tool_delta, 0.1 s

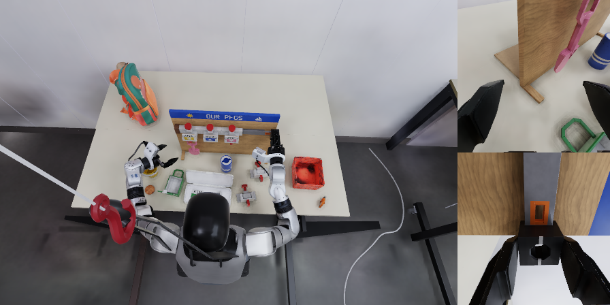R 189 849 512, 2 0 100, -1 -100 0, 36. L -244 964 493, 72 35 60, 66 -9 -75, 81. Camera 1069, 1 89 46, 100 -1 0

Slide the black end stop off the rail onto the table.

R489500500500498500464
